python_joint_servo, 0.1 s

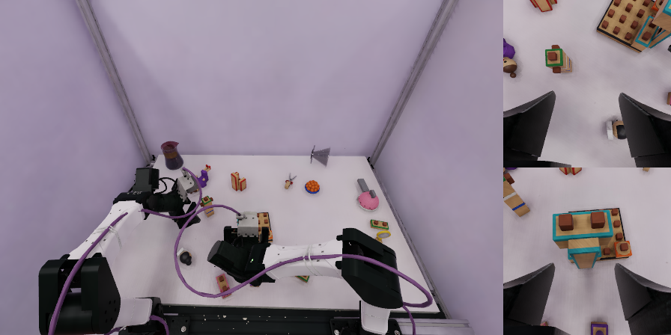R joints 73 107 68 -19 62 54, 245 43 111, 92 0 -40, 0 -100 0, 82. L joints 3 76 56 -34 43 46, 322 231 156, 46 -67 -59, -83 -56 -2, 85. Camera -126 16 825, 70 2 -71, 2 -100 -1
right.servo_j([1.279, 1.865, 1.192, -0.336, 1.085, 0.944])
right.gripper.move(0.082)
left.servo_j([0.060, 1.334, 0.977, -0.587, 0.748, 0.802])
left.gripper.move(0.085)

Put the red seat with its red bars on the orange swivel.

right.servo_j([1.262, 1.847, 1.414, -0.695, 1.094, 1.066])
right.gripper.move(0.080)
left.servo_j([0.066, 1.325, 0.985, -0.607, 0.768, 0.799])
